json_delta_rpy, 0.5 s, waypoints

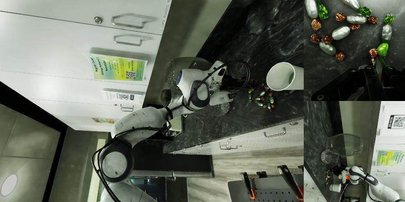R 558 -146 16, -1 0 -100, 40 91 0, 13. Camera 131 -597 552, 54 83 -13, 0 -16 -99

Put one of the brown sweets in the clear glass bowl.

{"arm": {"position": {"x": 3.7, "y": -0.6, "z": 44.5}, "grip": 0.00}}
